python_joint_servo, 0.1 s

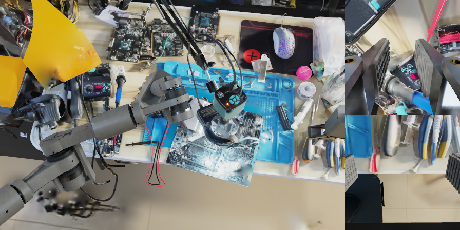R joints -60 79 119 -107 20 139 -2, 470 -416 139, 5 -2 -100, 2 -100 2, 81. L joints 12 113 -52 -47 -18 109 50, 565 124 116, 34 33 -88, -90 37 -21, 25. Camera 32 -38 1148, 42 5 -91, 12 -99 0
right.servo_j([-1.039, 1.378, 2.072, -1.862, 0.340, 2.431, -0.038])
right.gripper.move(0.081)
left.servo_j([0.213, 1.964, -0.900, -0.814, -0.313, 1.899, 0.877])
left.gripper.move(0.025)

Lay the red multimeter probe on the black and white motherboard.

left.servo_j([0.252, 1.964, -0.841, -0.738, -0.412, 1.840, 0.991])
left.gripper.move(0.027)
